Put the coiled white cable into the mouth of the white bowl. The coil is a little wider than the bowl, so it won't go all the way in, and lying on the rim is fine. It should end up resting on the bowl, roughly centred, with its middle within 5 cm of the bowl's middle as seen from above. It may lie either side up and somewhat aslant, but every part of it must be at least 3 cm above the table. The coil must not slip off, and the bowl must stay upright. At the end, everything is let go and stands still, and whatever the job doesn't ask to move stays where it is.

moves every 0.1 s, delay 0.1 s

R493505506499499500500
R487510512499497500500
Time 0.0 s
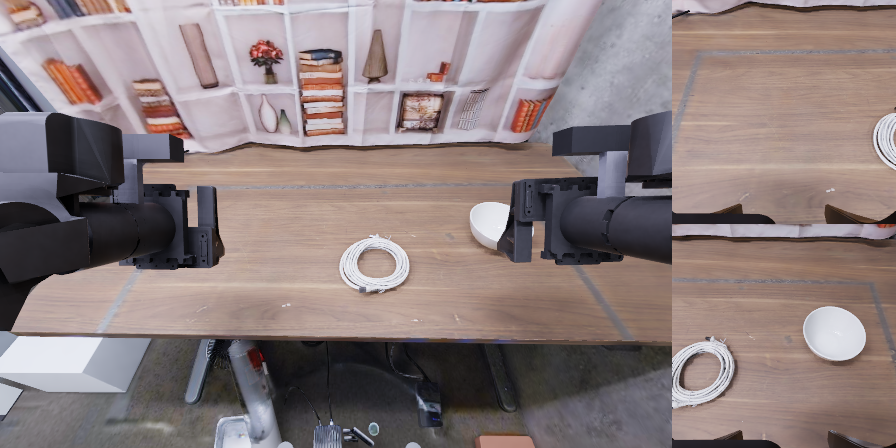C546 R569582318502565576600494503074 L444582316506567574600495496073

R478517521497496500500
R474526527495496500500
R479527525495497500500
R480529524495498500500
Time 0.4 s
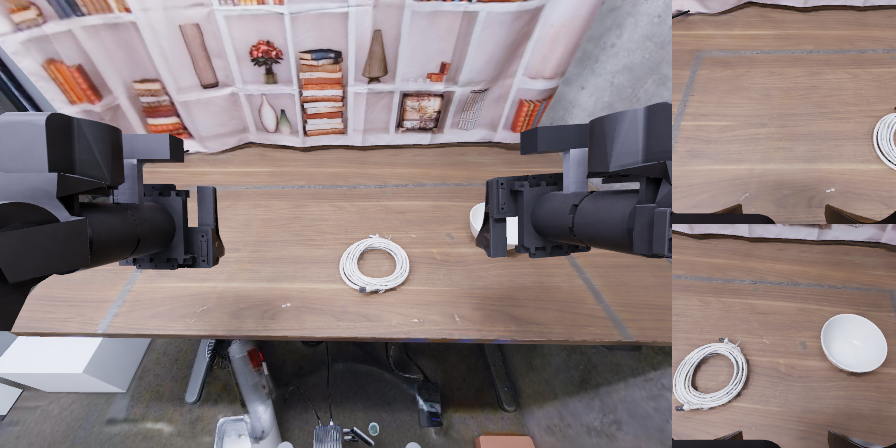C546 R562584323496566575599494510074 L444582316506567574600495496073

R480527525496499500500
R478529527496498500500
R476533528495498500500
R477534528495498499500
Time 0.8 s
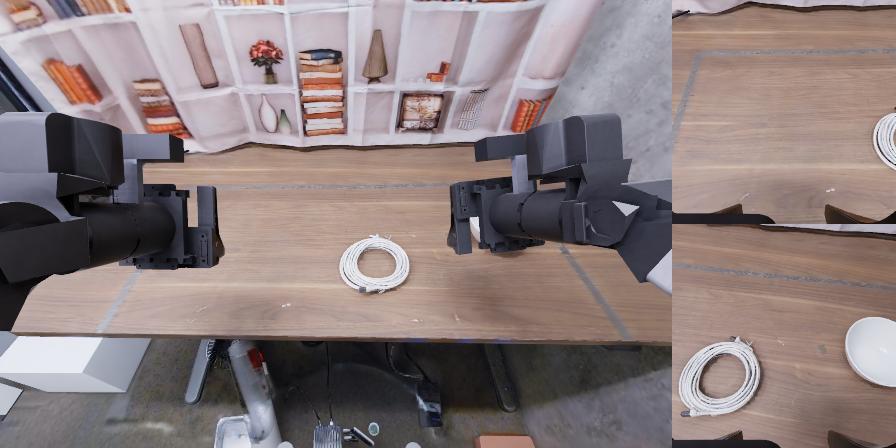C546 R554591329492569572599494516074 L444582316506567574600495496073

R478532527496498499500
R478535527496498500500
R478537526496498500500
R479537525496498500500
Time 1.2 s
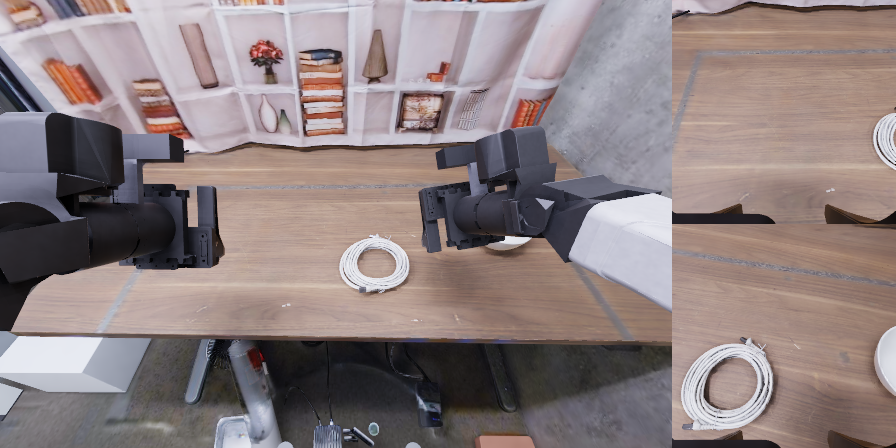C546 R547600336489571569598494521074 L444582316506567574600495496073

R479541523495497500500
R480541520495497500500
R482540519496497500500
R486533513496497500500
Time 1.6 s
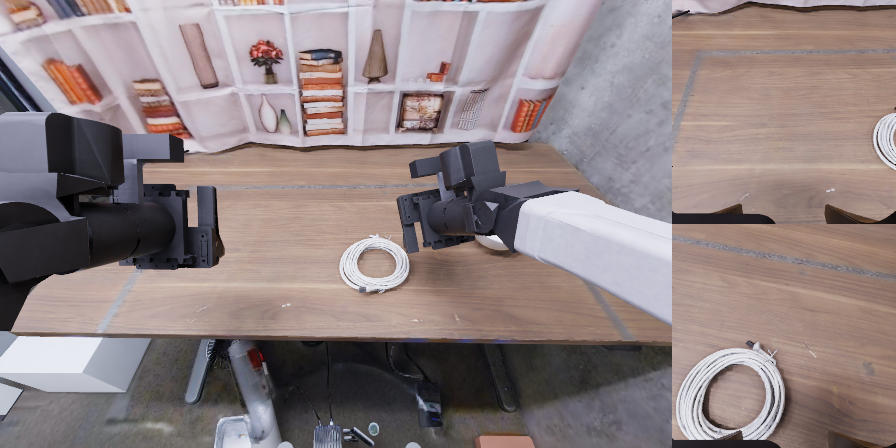C546 R541610343487574567597494525074 L444582316506567574600495496073

R488529511497497500500
R490526509497497500500
R490526509497497500500
R490527506496497500500
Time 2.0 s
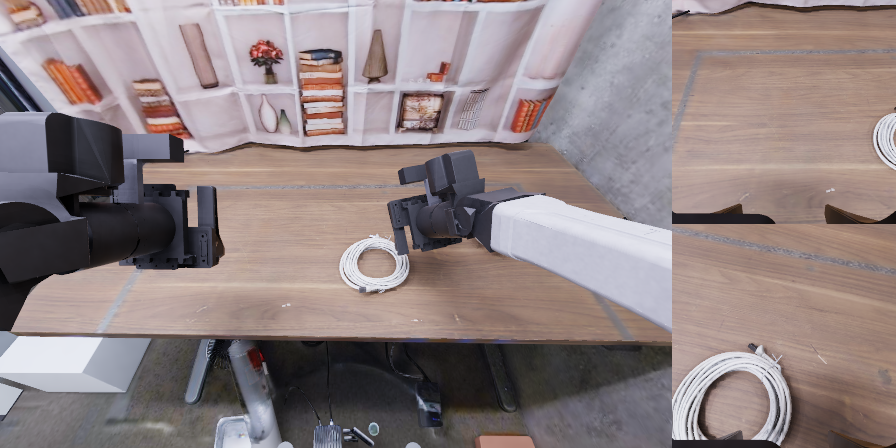C546 R539615346486574566596494526074 L444582316506567574600495496073

R490527504496497500500
R491525502496496500500
R492524502496496500500
R493524501496496500500
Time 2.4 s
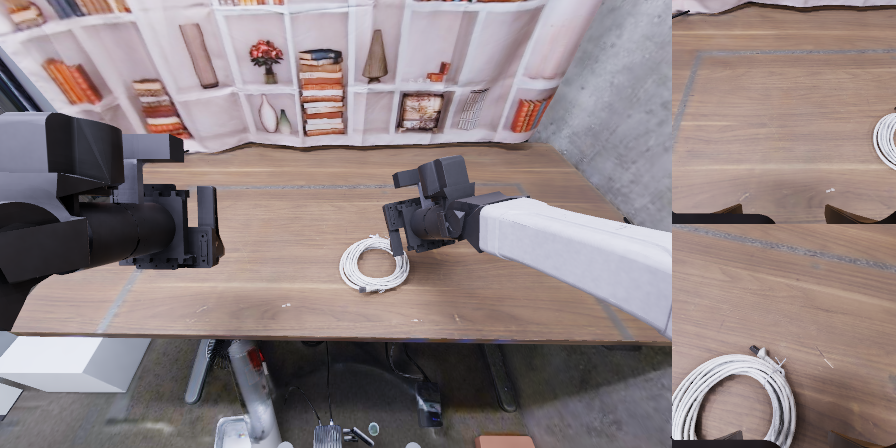C546 R537618348486574565596494527074 L444582316506567574600495496073

R493525501495496500500
R493524500495497500500
R494522499496497499500
R495520499496497499500
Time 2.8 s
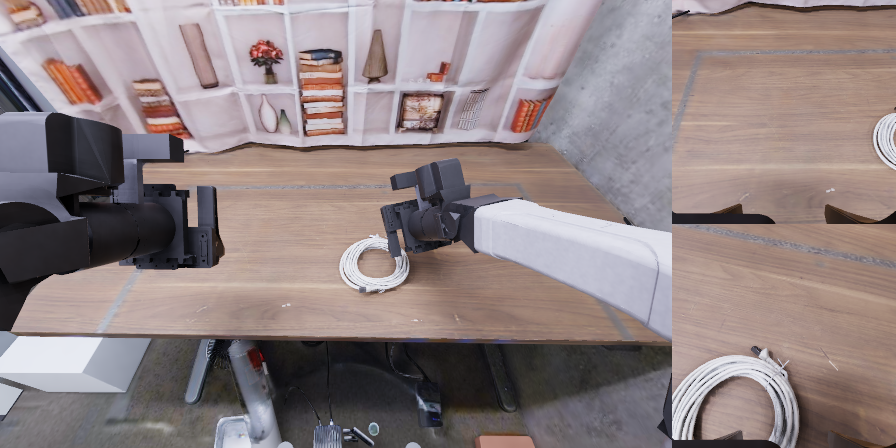C546 R536620349485575565596495528074 L444581316506567574600495496073

R495518498496497499500
R496519498496497499500
R497519497496497499500
R496519497496497499500
R497519497495498499500
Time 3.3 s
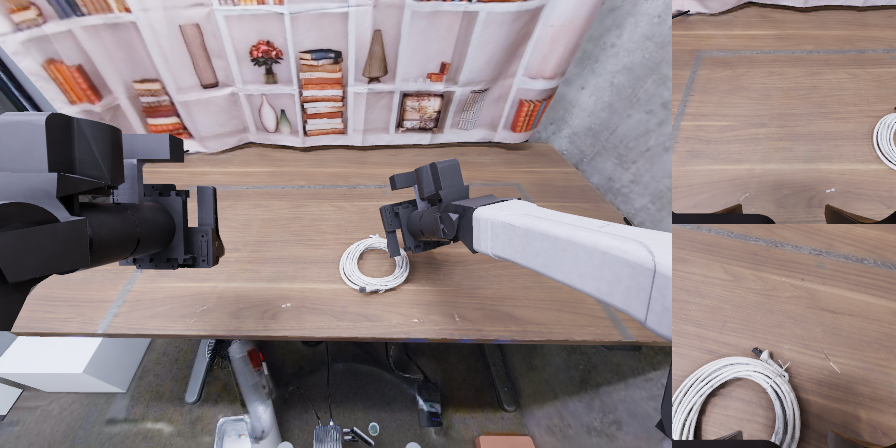C546 R536620349484574565596495529074 L444581316506567574600495496073

R497520496495498499500
R497519496495498499500
R497519496495498499500
R497520496495498499500
R497519496495498499500
R497520496495498499500
R497520496495498499500
R497520496495498499500
R497520496495498499500
R497520496495498499500
R497517496496498499500
R498510497497498500500
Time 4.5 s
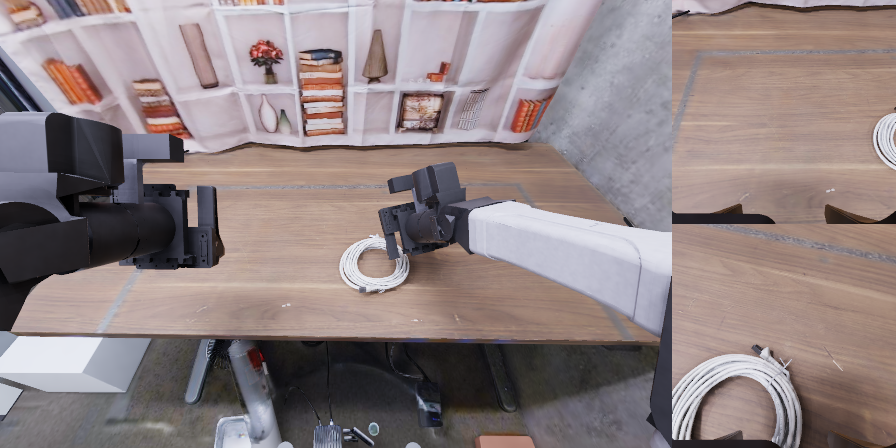C546 R536622349485575564596495529074 L444581316506567574600495496073

R499504498
R500502499
hold
hold
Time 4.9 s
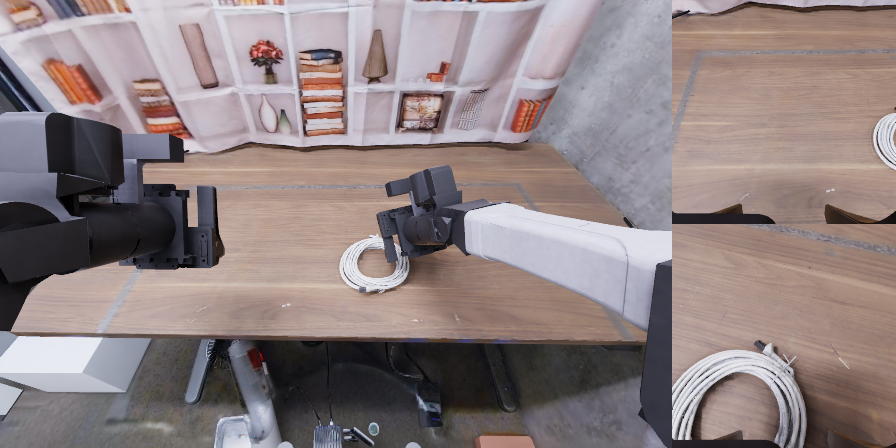C546 R535625348484576562595496530074 L444581316506567574600495496073

R501502499
R501502499
R502504499
R503507499
R503508499
R503510498499499499500
R503513497
R503513496
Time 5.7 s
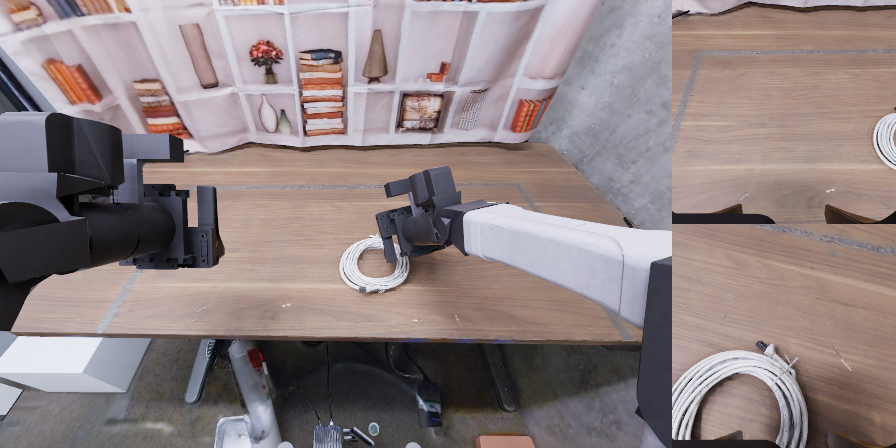C546 R534625349483576562595496532074 L444581316506567574600495496073

R503515495499499500500
R504517494
R504518493
R505518493498499499500
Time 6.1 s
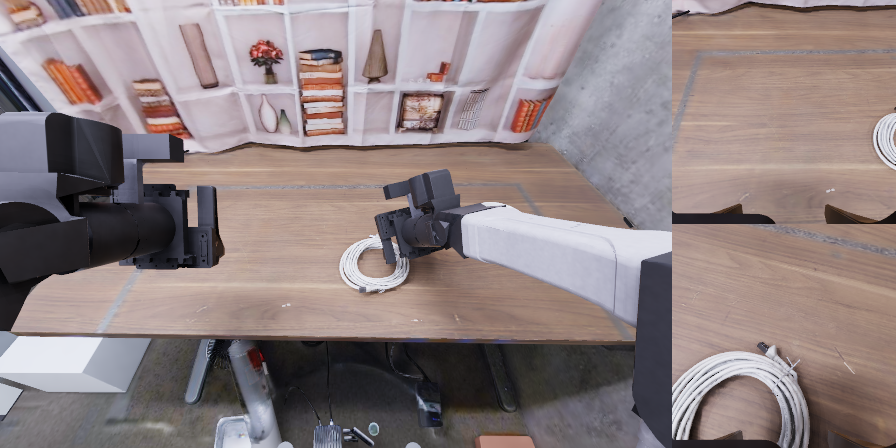C546 R534627349481575563594496533074 L444581316506567574600495496073

R505518494
R506517494
R506519494
R506519493
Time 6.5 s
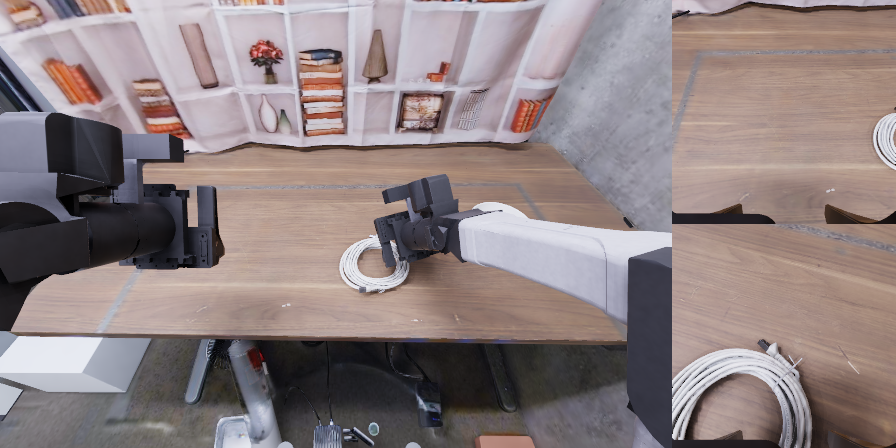C546 R534629349481575563594495534074 L444581316506567574600495496073

R506518493
R507518493
R506518494
R506518494
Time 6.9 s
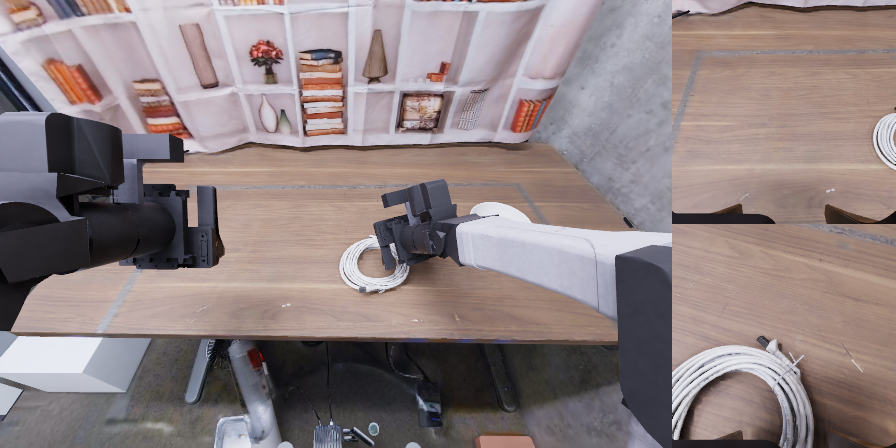C546 R534631349481575563594495535074 L444581316506567574600495496073

R506519493
R507519493497501499500
R507518493
R507519493
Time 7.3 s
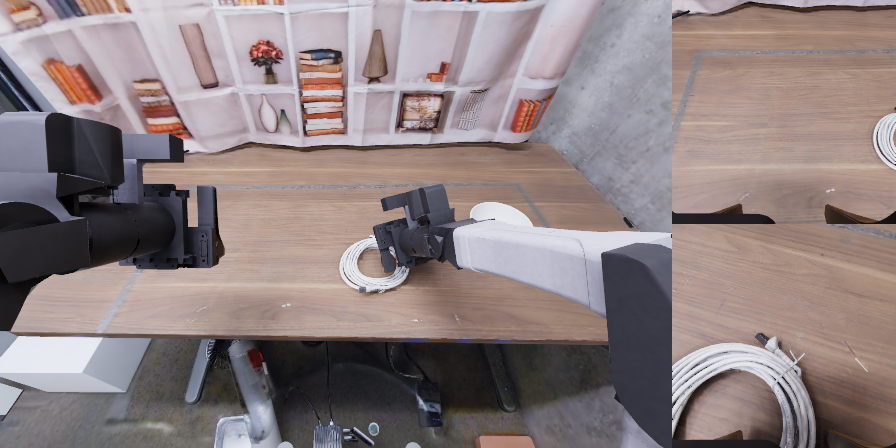C546 R534634349481575563594495535074 L444581316506567574600495496073

R506519493
R507519493
R507519493
R507522492
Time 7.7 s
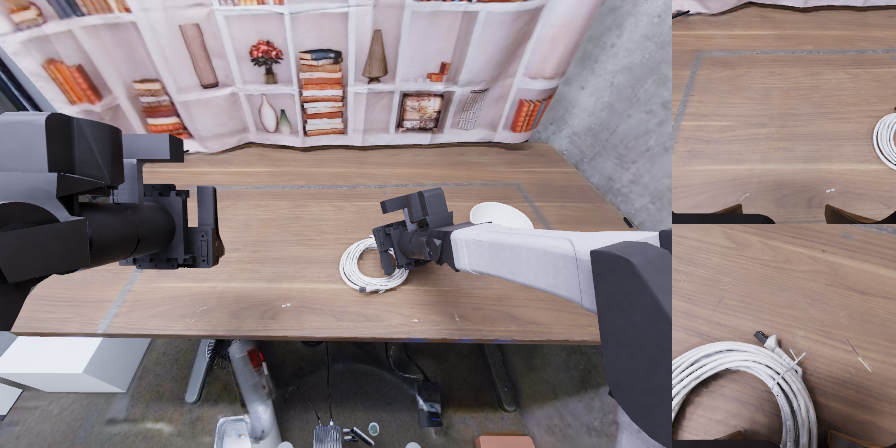C546 R534635350480575563594495535074 L444581316506567574600495496073

R500500500500500500500
hold
hold
R502501500
R502501500500500500460
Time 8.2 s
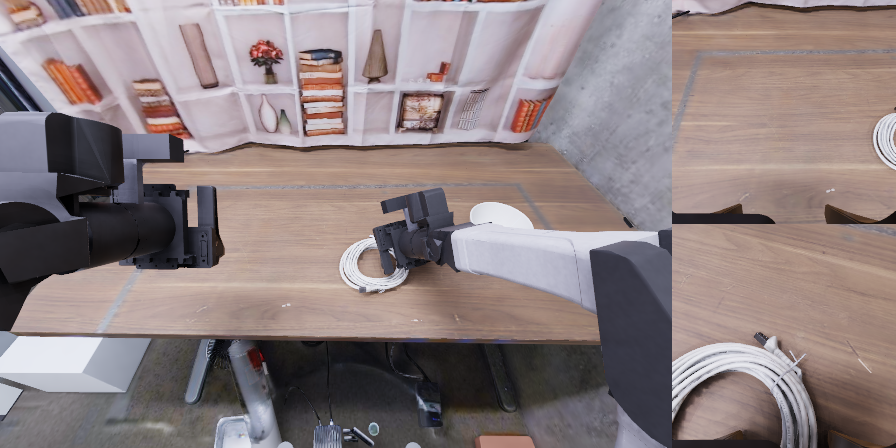C546 R534636350480575563594495535074 L444581316506567574600495496073

R501501500500500500460
R501501500500500500460
R501501499500500500461
R502501499499501500474
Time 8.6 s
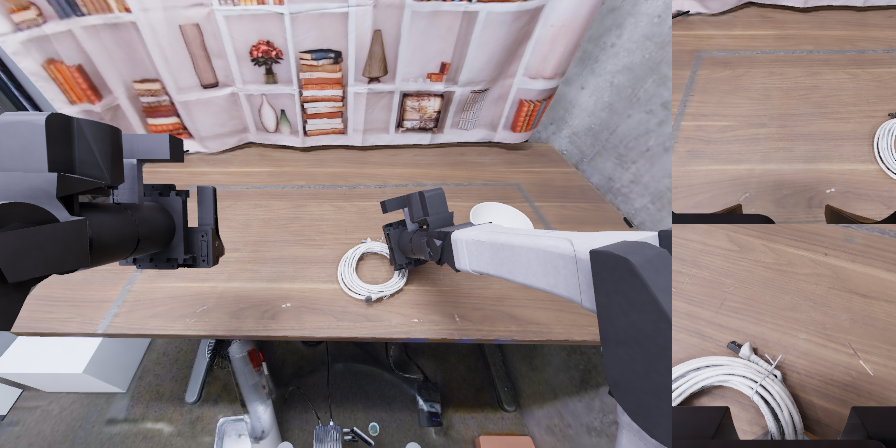C546 R533635350479575563593495536026 L444581316506567574600495496073

R502501499499501500475
R501501499499501500475
R502501499499501500475
R503490499
R504478499
R511461500499506500490
R518444503501511500490
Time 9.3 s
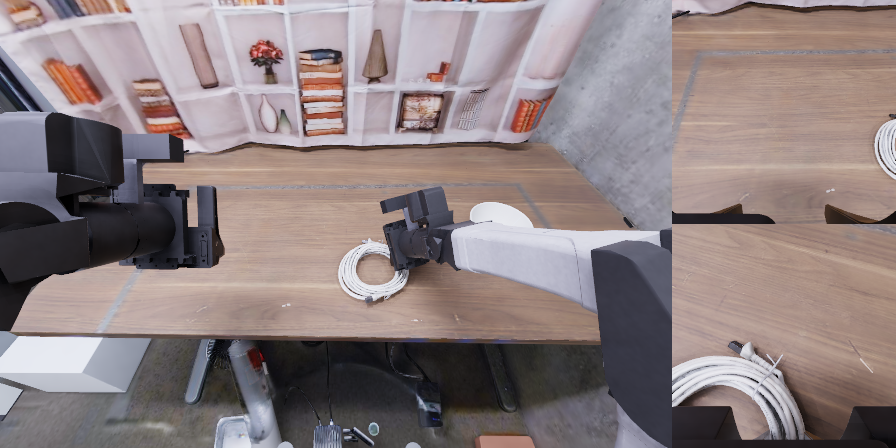C546 R534635349480576562593496536025 L444581316506567574600495496073

R534431506503517500490
R547422506504522501490
R540433504505519501490
R541444503504519501490
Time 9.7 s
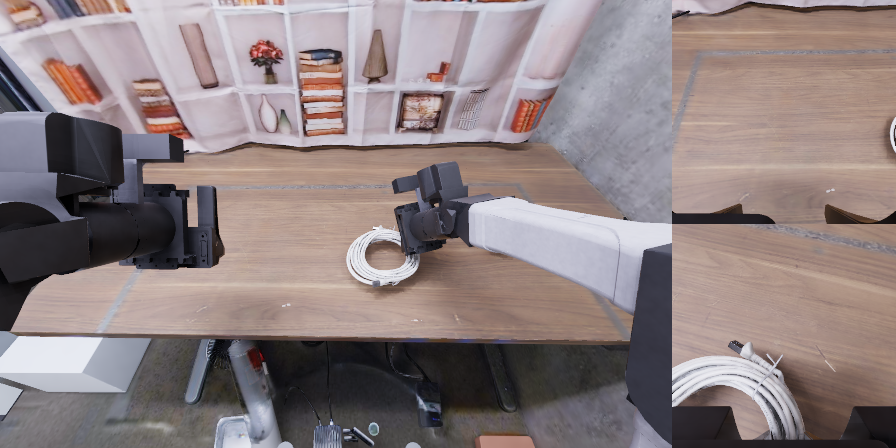C546 R541623352486577562596495527025 L444581316506567574600495496073

R539457498502517501490
R542462497501518501490
R533465497502515501490
R538463500504516501490
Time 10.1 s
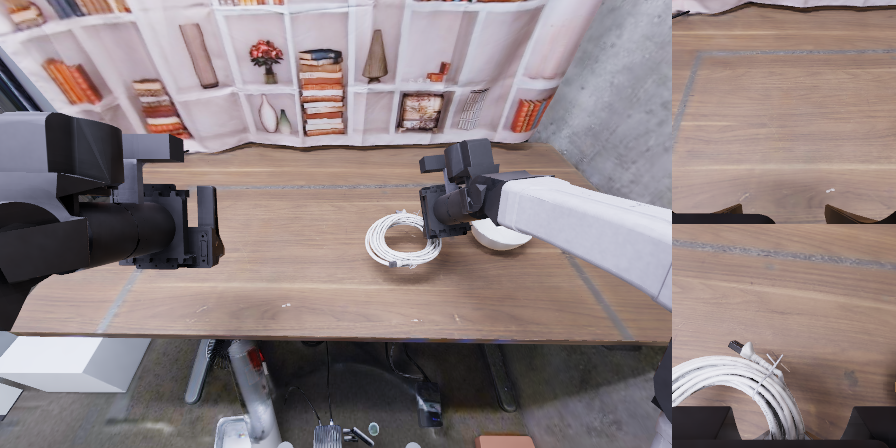C546 R552616353495578563599495514025 L444581316506567574600495496073

R541463502505516501490
R546461503505518501490
R538464502505515501490
R539468502505516500490
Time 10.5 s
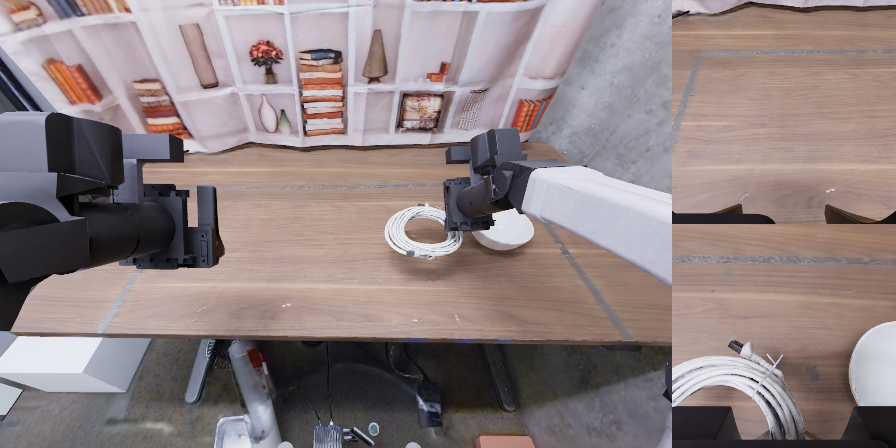C546 R564612355503578563600495502025 L444581316506567574600495496073

R539474501504516501490
R542477501504516501490
R538479502504515501490
R535484502504514500490
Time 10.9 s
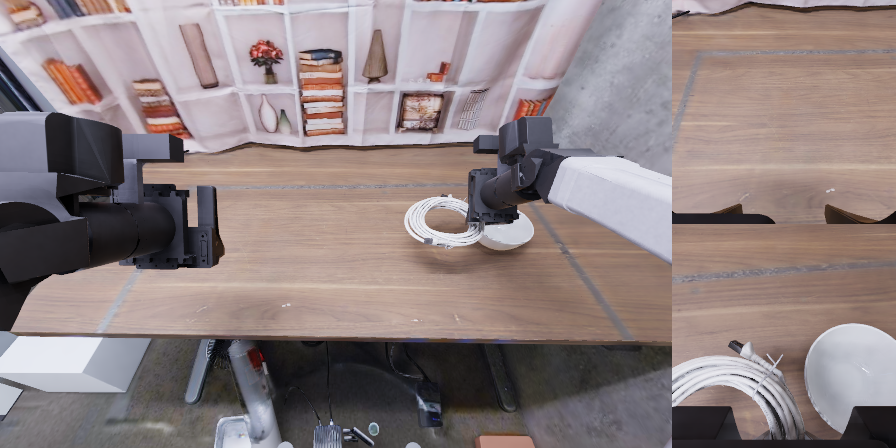C546 R575609356509577563599495491025 L444581316506567574600495496073

R527488501502512500490
R523491501502511500490
R521492502502510501490
R520494502502510501490
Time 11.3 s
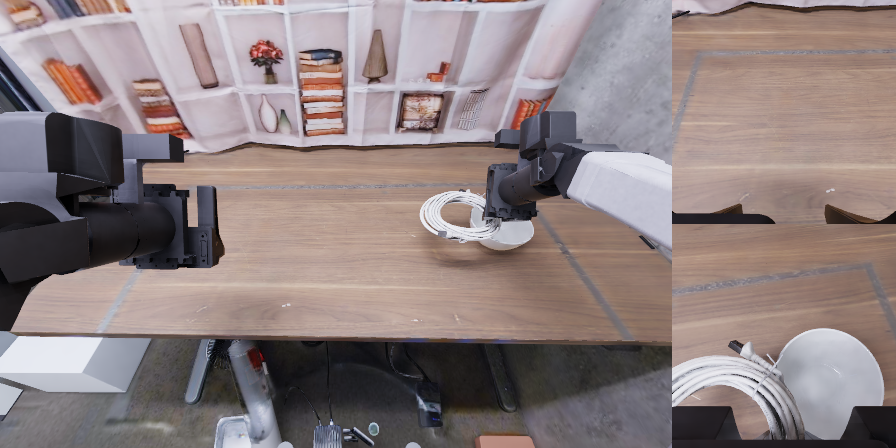C546 R582607356514576564599495484025 L444581316506567574600495496073

R518494502501509500490
R516494502502509500490
R515493501502508500490
R515493501502509500490
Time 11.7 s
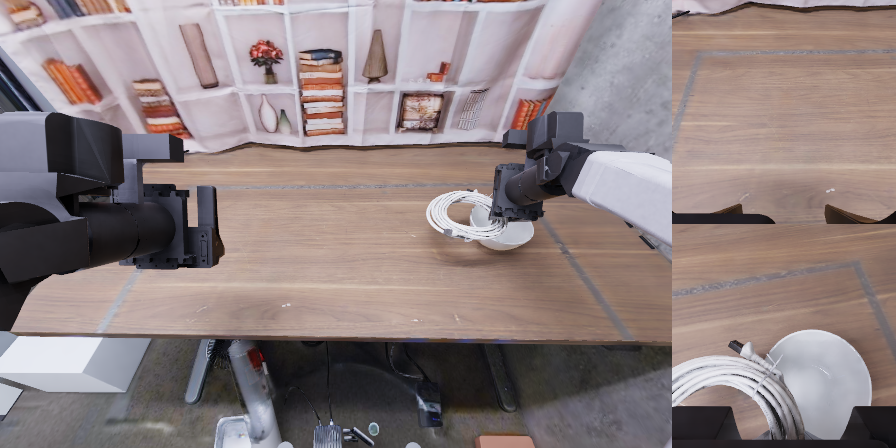C546 R586608357517576563598494480025 L444581316506567574600495496073

R516493501502509500490
R514493501502508501490
R511492501502507501490
R508491501502506501490
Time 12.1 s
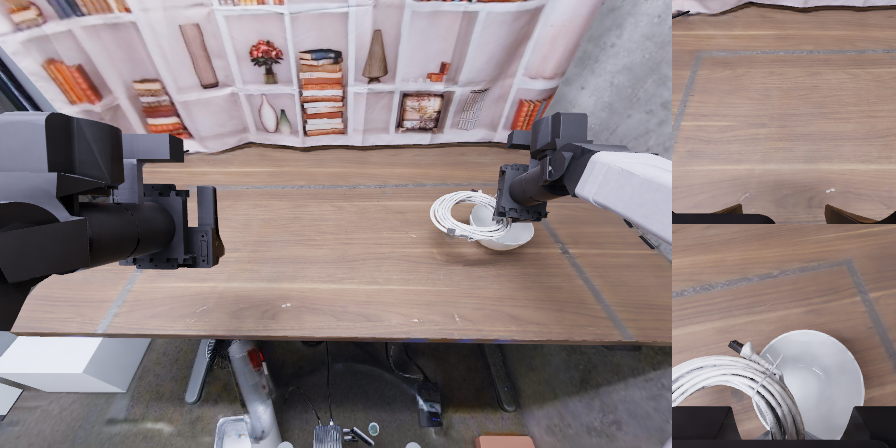C546 R588608357519576562597494478025 L444581316506567574600495496073

R506491501502506500490
R506492500502506500490
R506492500502506501490
R505493500502505501490
R505493500502505501490
R505493500502505501490
R505492500502505501490
R505493500502505501490
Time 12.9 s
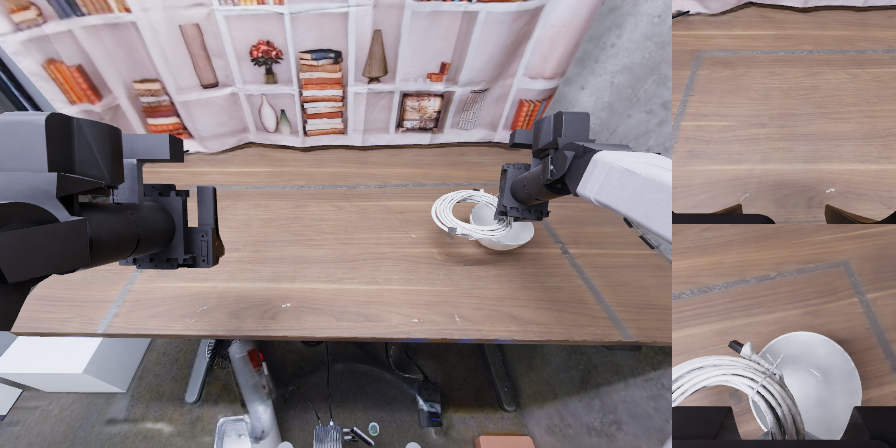C546 R589608357519576562597495477025 L444581316506567574600495496073

R505493500502505500490
R505493500502504500490
R506493500502504500490
R506493500502504500490
R505493500502504500490
R505493500502504500490
R505493500502504500490
R505493500501504500490
R505493500502504500490
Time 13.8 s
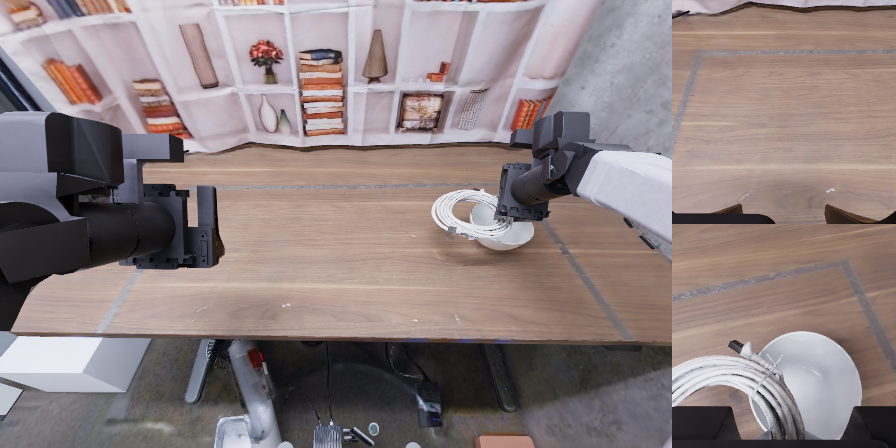C546 R589608357519576562597495476025 L444581316506567574600495496073

R505493500501504500490
R505494499501503500490
R504494499501503500490
R504494499
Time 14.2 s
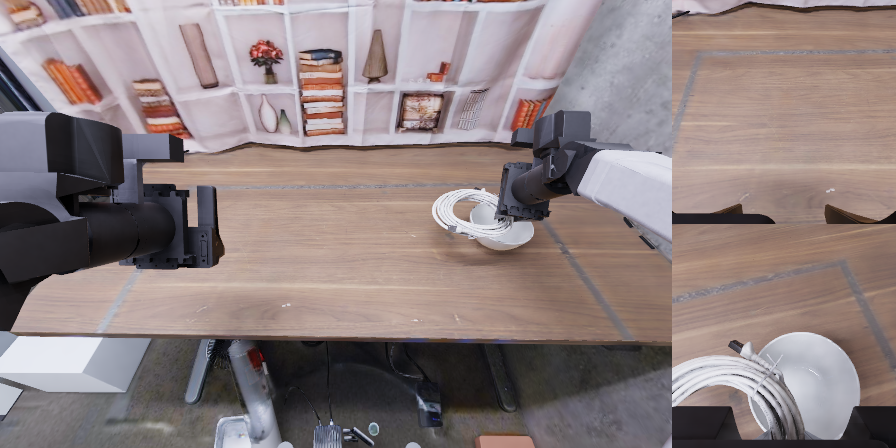C546 R589608357520576562597495475025 L444581316506567574600495496073

R504494500
R504494500
R514495502
R524496505
R537498508
R544501509
R533502507
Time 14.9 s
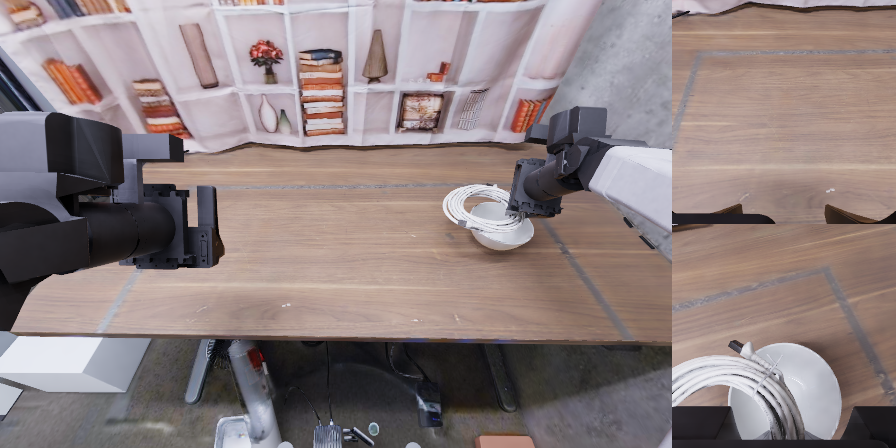C546 R598607359523575562595495470025 L444581316506567574600495496073

R528506507498496500490
R524508507498495501490
R523509509499494501490
R516514506499495501490
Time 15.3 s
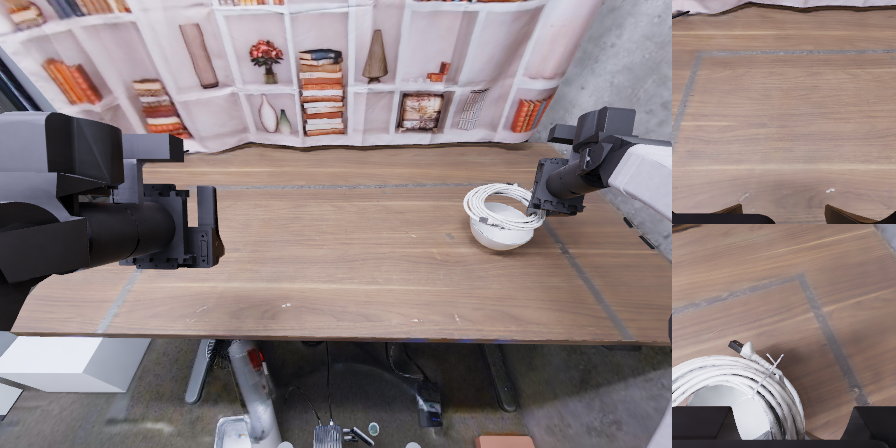C546 R609608362525575561594494468025 L444581316506567574600495496073

R513516502499496501490
R507515502499496501490
R502511505501495500490
R500510506502496500490
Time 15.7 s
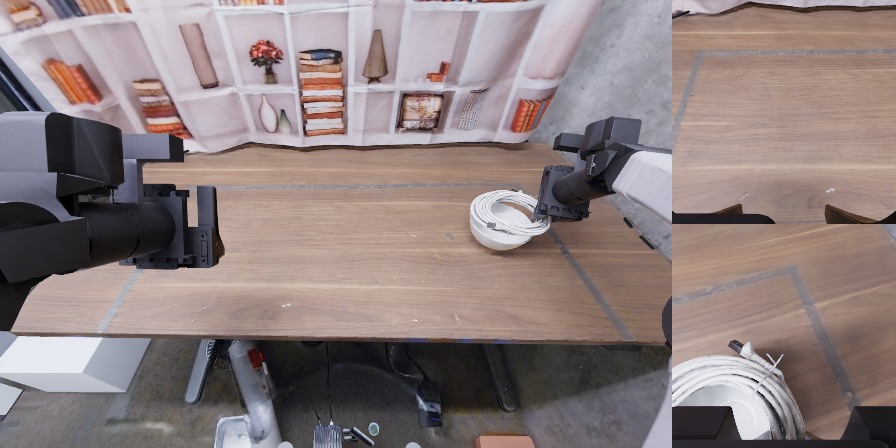C546 R614614362524577559595495469025 L444581316506567574600495496073

R500509506502496500490
R500511505502497500490
R500515503501497500490
R500515501
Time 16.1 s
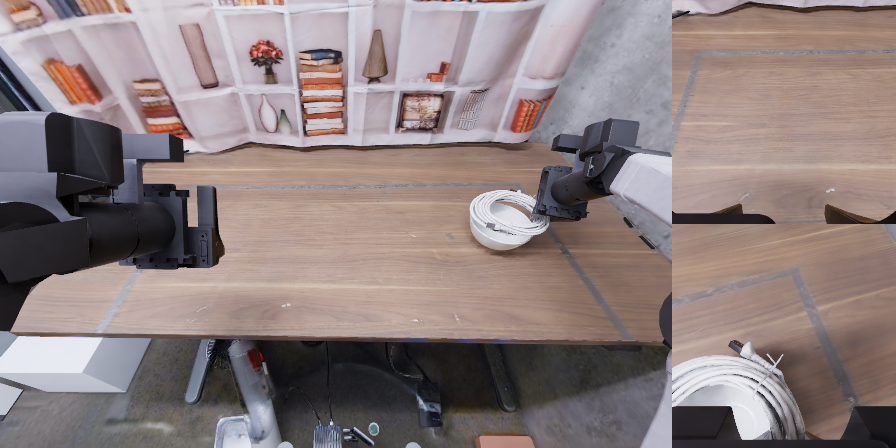C546 R615615363524576561595495470025 L444581316506567574600495496073

R499517500
R499517500
R499514501
R499511501
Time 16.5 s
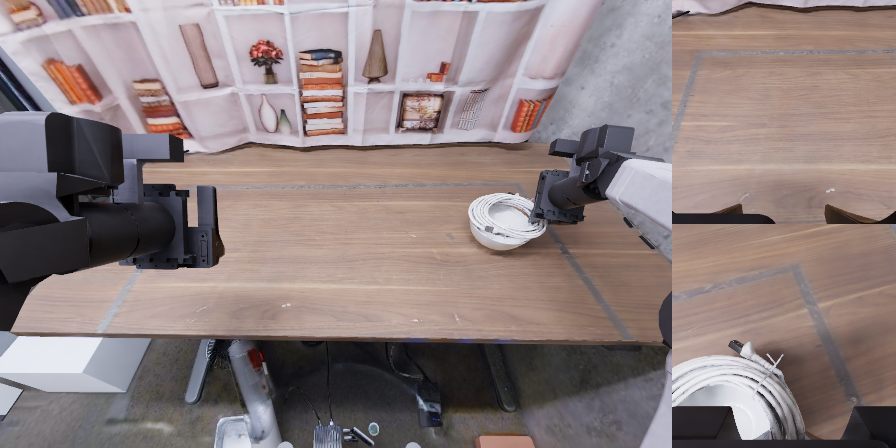C546 R615617363523576560595495470025 L444581316506567574600495496073

R499509501
R499508501
R499508500
R499508500
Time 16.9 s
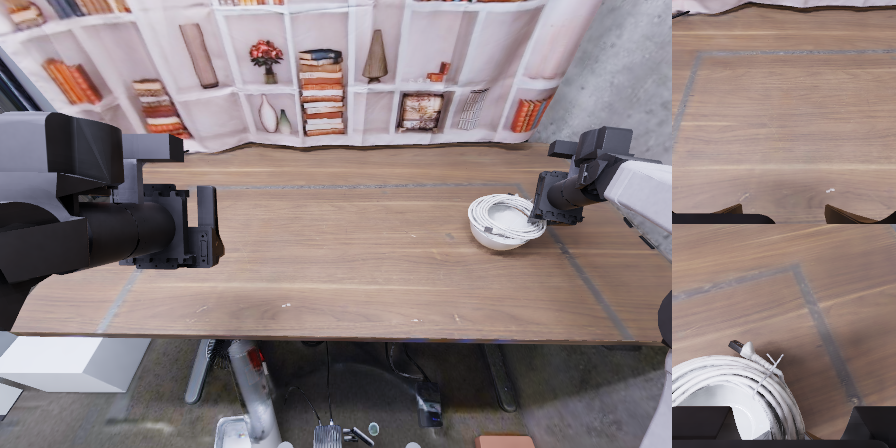C546 R615618364524576561595495470025 L444581316506567574600495496073

R499509500
R499508500
R499508500
R499509500
R499508500
R499508500
R499509500
R499508500
R499508500
R499509500
R499508500
R499509500
R499508500
R499508500
R499508500
R499509500
R499509500
R499508499
R499507500
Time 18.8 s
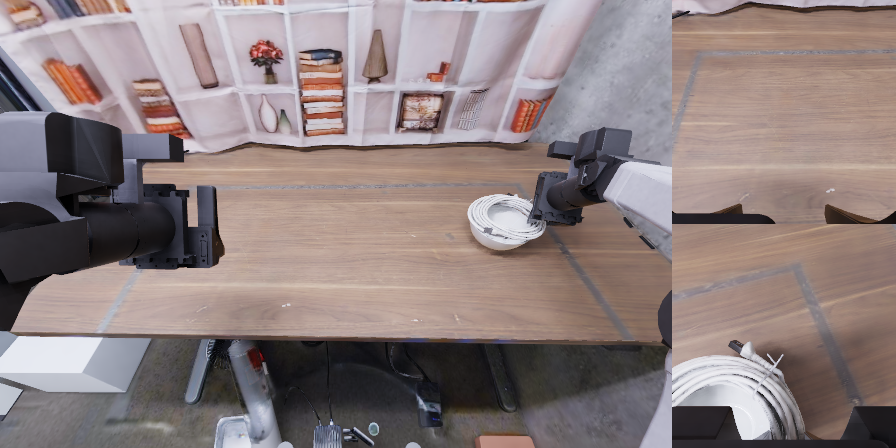C546 R615618364523576561595495470025 L444581316506567574600495496073

R499506500
R499506500
R499505500
R499507500
R499509500
R499509500500498501524
R499509499500498501524
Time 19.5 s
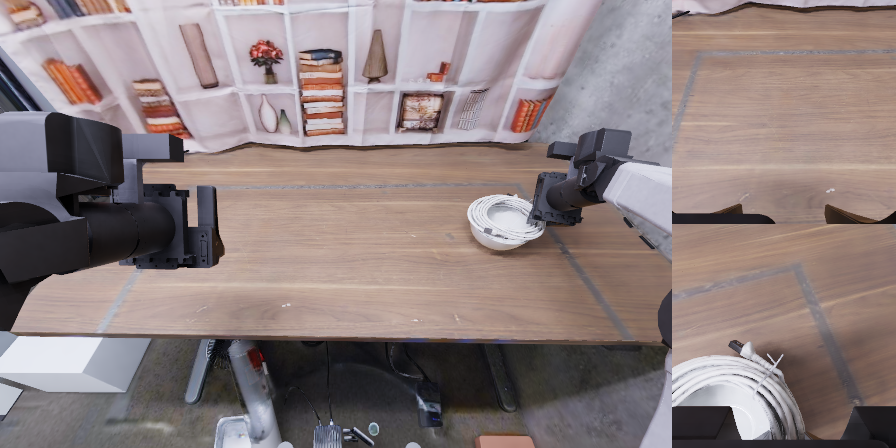C546 R615618364523576561595495471025 L444581316506567574600495496073

R499508499500498501523
R499509497
R499510495
R499511494497499501500
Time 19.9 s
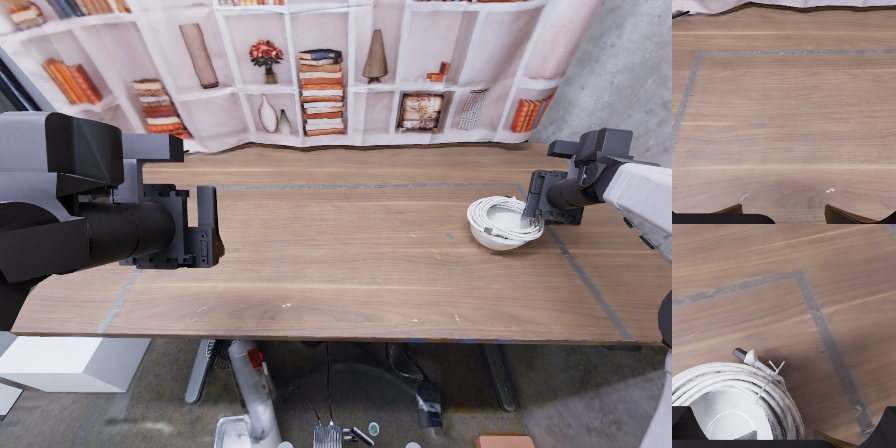C546 R615618365523574563596496471049 L444581316506567574600495496073

R499511494497499501500
R497499490497499501525
R496487486497499501525
R493467477497499501514
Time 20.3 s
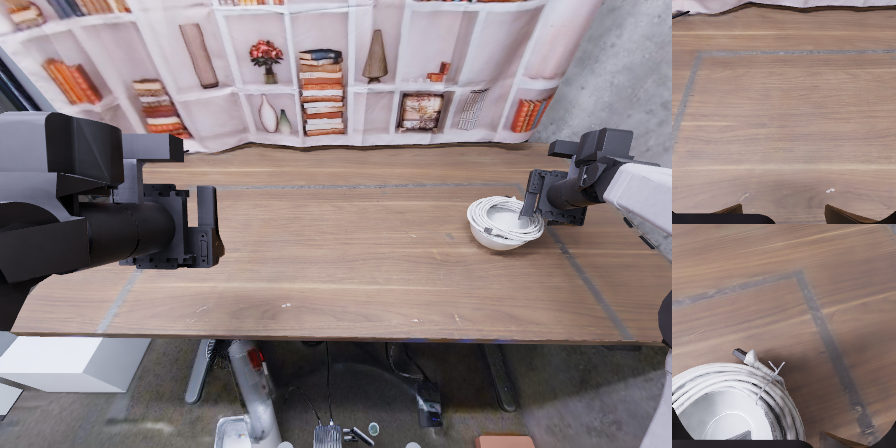C546 R615618365522574563596496471068 L444581316506567574600495496073

R490448468497499500500
R488432462
R491437471
R491438470
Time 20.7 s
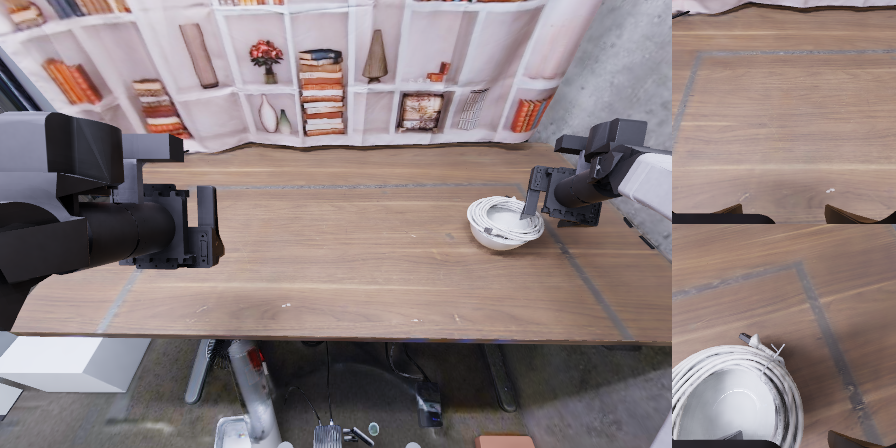C546 R613610359521577561596496471074 L444581316506567574600495496073

R494460477
R494478479497499500500
R496486484497499500500
R497487486
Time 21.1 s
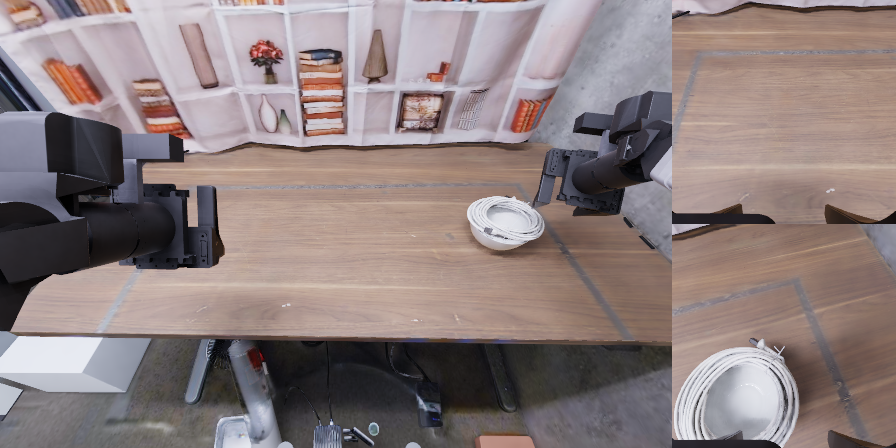C546 R612601356522575562596496471074 L444581316506567574600495496073

R498486488
R498485491
R499483493
R499483494
